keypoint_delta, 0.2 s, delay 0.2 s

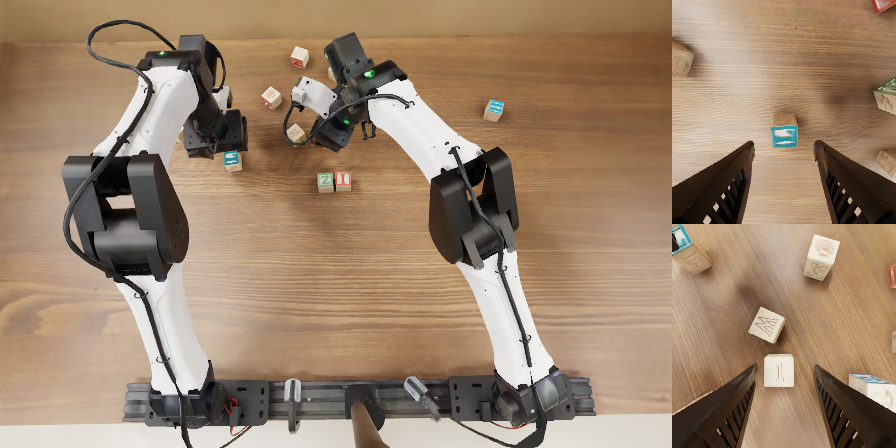R -36 746 441, -44 88 19, 38 -1 92, 57. L -220 731 385, 3 100 3, 99 -4 12, 57. Camera 786, -1 95 31, 100 1 0

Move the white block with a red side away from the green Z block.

R493521500504501490507505498 L503498499496502503488498494
